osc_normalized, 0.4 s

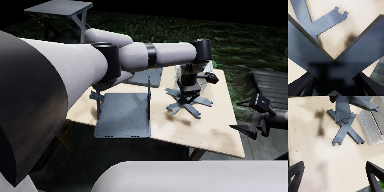R 368 -281 165, 58 54 -61, 81 -46 36, 90. L 485 -130 136, 1 -14 -99, -100 -8 0, 55. Base. Camera 61 61 581, 69 -1 -72, 0 -100 1

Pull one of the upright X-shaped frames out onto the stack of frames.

[0.000, 0.000, 0.000, 0.000, 0.000, 0.000, -0.99, 0.000, 0.000, 0.000, 0.000, 0.000, 0.000, 0.01, 0.057, 0.071, -0.065]
